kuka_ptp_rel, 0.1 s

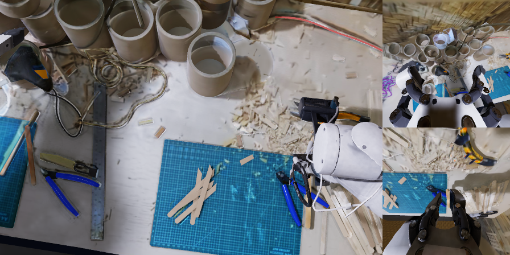R joints -33 -41 11 -103 -15 54 68, 335 -201 52, 1 0 -100, 1 -100 0, 19. L joints 81 -50 -110 -125 35 -3 -74, 458 346 369, 79 -22 -58, -26 -96 0, 120. Camera 217 25 952, 19 2 -98, 11 -99 0

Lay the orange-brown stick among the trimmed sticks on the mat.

R: PTP_REL {A1 -0.26, A2 0.14, A3 0.24, A4 0.31, A5 0.27, A6 -0.05, A7 -0.17}
R: GRIP(20.0)
